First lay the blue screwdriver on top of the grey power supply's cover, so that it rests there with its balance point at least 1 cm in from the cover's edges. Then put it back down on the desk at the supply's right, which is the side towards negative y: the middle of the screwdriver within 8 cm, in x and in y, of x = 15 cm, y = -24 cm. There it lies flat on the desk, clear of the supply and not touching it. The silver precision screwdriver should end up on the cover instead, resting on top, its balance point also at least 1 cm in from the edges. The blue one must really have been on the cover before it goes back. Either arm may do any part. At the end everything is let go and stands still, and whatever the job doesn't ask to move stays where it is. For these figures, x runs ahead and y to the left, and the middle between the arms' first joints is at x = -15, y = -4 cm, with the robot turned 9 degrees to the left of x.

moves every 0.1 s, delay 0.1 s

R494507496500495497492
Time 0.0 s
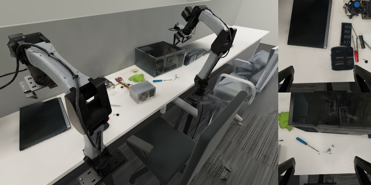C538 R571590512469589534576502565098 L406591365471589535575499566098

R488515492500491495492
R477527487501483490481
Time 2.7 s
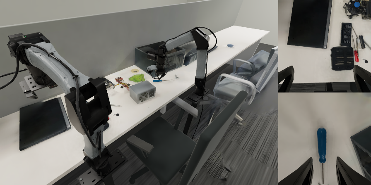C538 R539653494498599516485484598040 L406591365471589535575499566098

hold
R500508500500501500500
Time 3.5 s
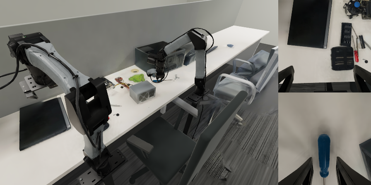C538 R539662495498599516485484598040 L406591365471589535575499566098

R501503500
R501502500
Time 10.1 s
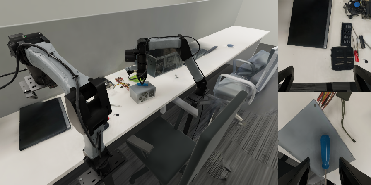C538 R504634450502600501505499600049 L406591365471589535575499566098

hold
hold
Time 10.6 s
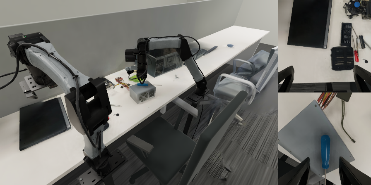C538 R504634450502600501504499600049 L406591365471589535575499566098

R513518501
R511511501
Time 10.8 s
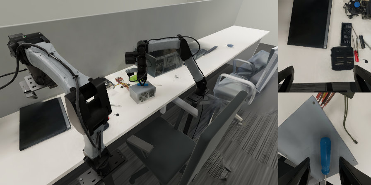C538 R505639450504600501504499600049 L406591365471589535575499566098

R506502501500501504500
R505501501500501503500
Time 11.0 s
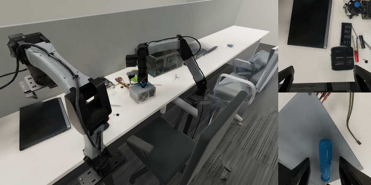C538 R506642450504600501504499600049 L406591365471589535575499566098

R505500501
R505500501
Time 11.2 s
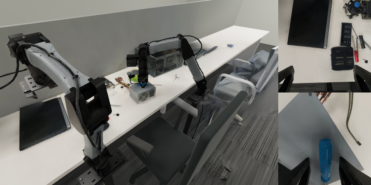C538 R506642450503600501504499600049 L406591365471589535575499566098

R505500501
R505500501
R505500501
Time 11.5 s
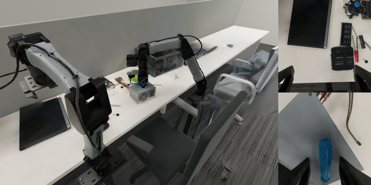C538 R506642450502600501504499600049 L406591365471589535575499566098

R505500501
R504500501
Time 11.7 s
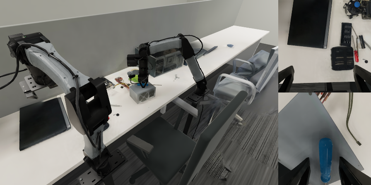C538 R507642450502600501504499600049 L406591365471589535575499566098

R503500501
hold
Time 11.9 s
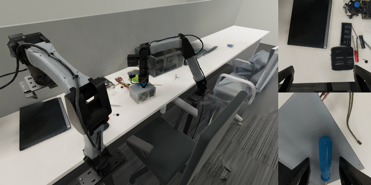C538 R507642450502600501504499600049 L406591365471589535575499566098

hold
hold
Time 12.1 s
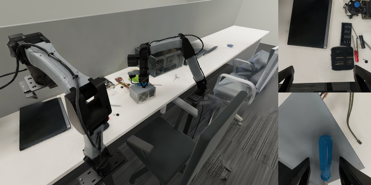C538 R507642450502600500504499600049 L406591365471589535575499566098

hold
R500500500500501500460
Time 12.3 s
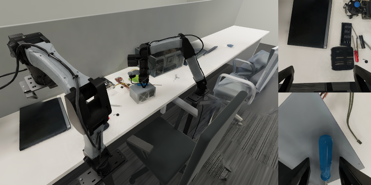C538 R508642450502600500504499600049 L406591365471589535575499566098

R500500500500501500460
R499500500500500500472
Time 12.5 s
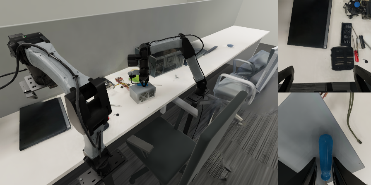C538 R508642449502600500504500600022 L406591365471589535575499566098

R499500500500500500484
R499500500500500501485
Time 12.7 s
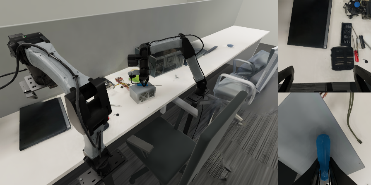C538 R508642449502600500504500600016 L406591365471589535575499566098

R499500500500500500485
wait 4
R495494500
R492488500
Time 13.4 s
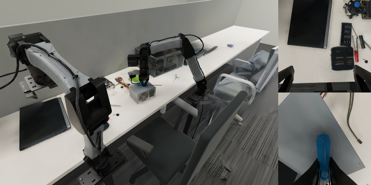C538 R508642449503600500504500600016 L406591365471589535575499566098

R489481505500501502490
R489477510500503502490
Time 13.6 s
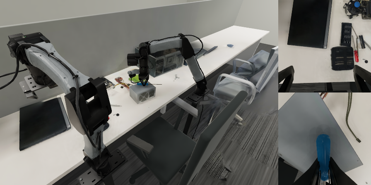C538 R507640449503600500504500600016 L406591365471589535575499566098

R501480522500510502490
R510485533500516502490
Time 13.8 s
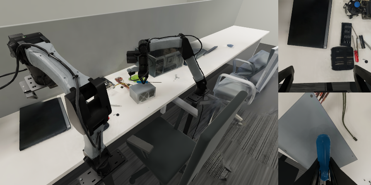C538 R507636451503600500506500600016 L406591365471589535575499566098

R525489545500523501490
R535486550500526502490
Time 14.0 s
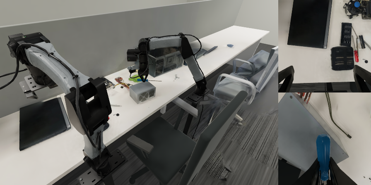C538 R509636457505600500515499599016 L406591365471589535575499566098

R538488551501528504490
R540494550501529504490
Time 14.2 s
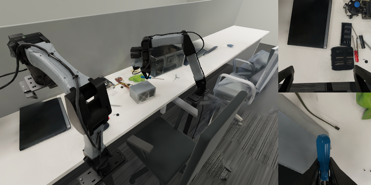C538 R515635466505600499530499595016 L406591365471589535575499566098

R537511541501522503490
R532523533500516502490
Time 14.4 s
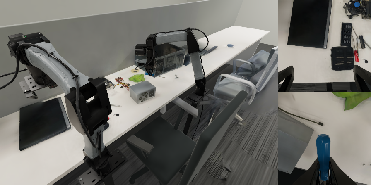C538 R522636475503600499545499590016 L406591365471589535575499566098

R521532518500508501490
R512534508500503501490
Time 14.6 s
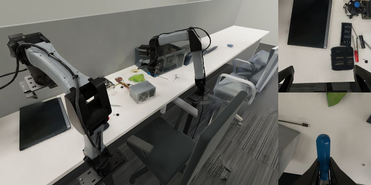C538 R527642481503600499553499585016 L406591365471589535575499566098

R505531502
R503529500
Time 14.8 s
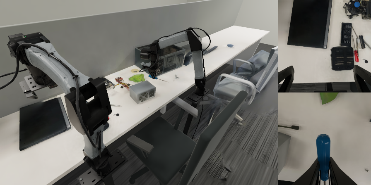C538 R528649482503600499554499584016 L406591365471589535575499566098

R502526499
R502526499
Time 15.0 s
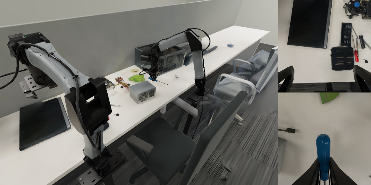C538 R528653482501600500554500584016 L406591365471589535575499566098

R503525499
R503524499
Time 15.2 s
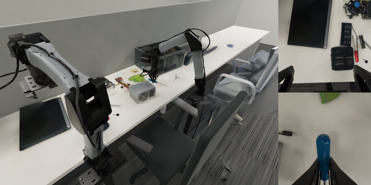C538 R528656482500600500554500584016 L406591365471589535575499566098

R503519499
R502515499
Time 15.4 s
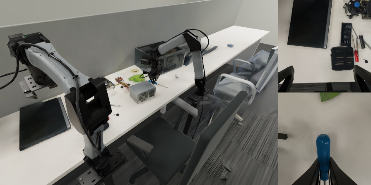C538 R528660482500600500554500584016 L406591365471589535575499566098

R502510499
R502507499
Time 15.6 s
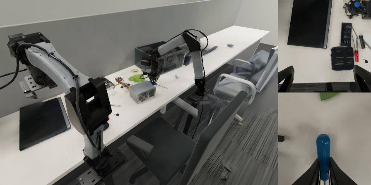C538 R528661482501600500554500584016 L406591365471589535575499566098

R502506499
R501506499
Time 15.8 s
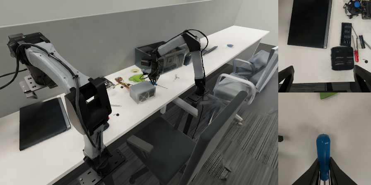C538 R528661482501600500554500584016 L406591365471589535575499566098

R501506499
R501506500
R502504500
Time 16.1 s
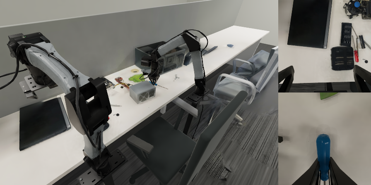C538 R528662482501600500554500584016 L406591365471589535575499566098

R501502500
hold
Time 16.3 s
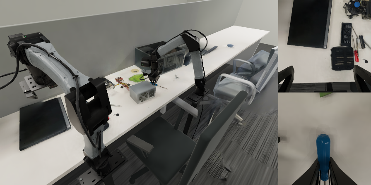C538 R529663481502600500554499584016 L406591365471589535575499566098

hold
R499500500500499500514 L506505507500497500494
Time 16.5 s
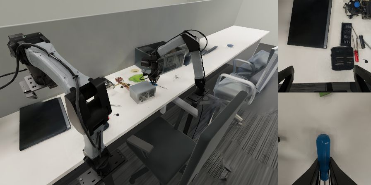C538 R529663481502600500554499584016 L406591365471589535575499566098

R499499500500499500509 L512511513499495499494
R498498501500500500532 L522520523499489498485
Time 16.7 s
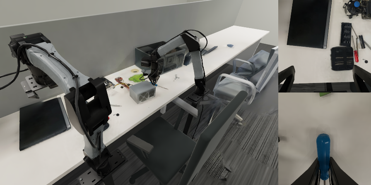C538 R529663481502600500554499584021 L407592367471589535575499566094

R498497501500500500524 L527523527499482498487
R495492502500500500512 L532529532499476498479
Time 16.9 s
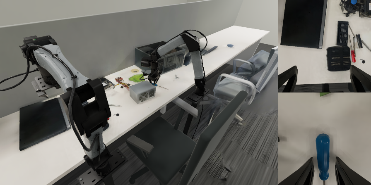C538 R529663481502600499554499584043 L411596373473590533575498566084

R491486503 L533532535499471498485
R486476505 L533535537499468498478
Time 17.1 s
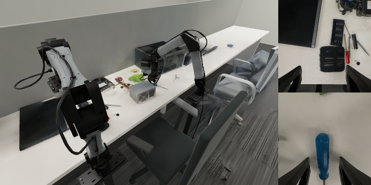C538 R529663481503600499554499584049 L419601380472591530571498570070

R483469506 L531538539499466499484
R485461505501500503500 L530539540499465499482
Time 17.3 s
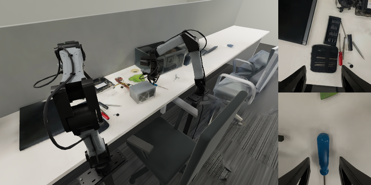C538 R528659482504600499554499584049 L426607387471592525564499577055

R489457504501500503500 L530538541500465500489
R493448503501500503500 L530538542501466500495
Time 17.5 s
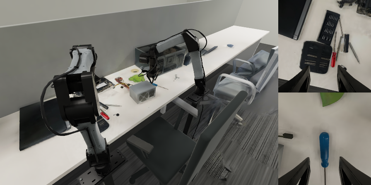C538 R527654482505600499554499584049 L433615394470594517553502585043

R494439502502500504500 L530535545503467501500
R503430501505500510500 L528536545505468501500
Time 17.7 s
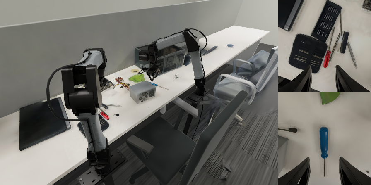C538 R527648482508600497554498584049 L440624400469595509542505591041

R513425498508500515500 L527541543505469501500
R529428495511500520500 L523544537505476501500
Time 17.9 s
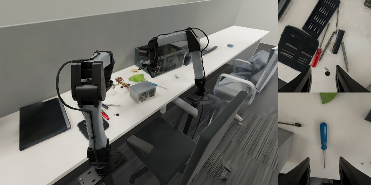C538 R528639482505600498554499584049 L445631407468595504529506596041

R541438493514500522500 L520544533505483502500
R544456493513500518500 L514538526505490502500
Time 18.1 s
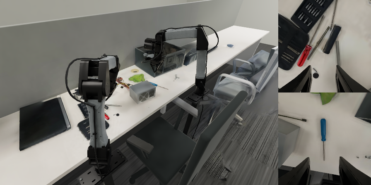C538 R533628480493600503554501584049 L450640413468595501519505598041

R539468496512500515500 L511533522504493502500
R529478499510500511500 L507525516503495502500
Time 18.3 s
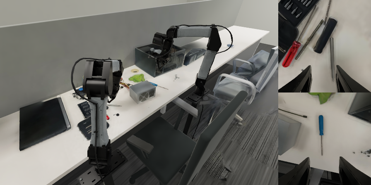C538 R540621479482598509554502584049 L453647417468595502515503599041

R523484500508500509500 L505522510501497502500
R514488502506501506500 L502512507501498502500
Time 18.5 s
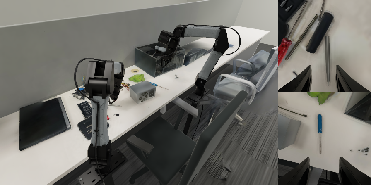C538 R544618478476596513553502585049 L454652419468595502513502599041

R509492502505501503500 L500506503
R505495503504501501500 L499503502
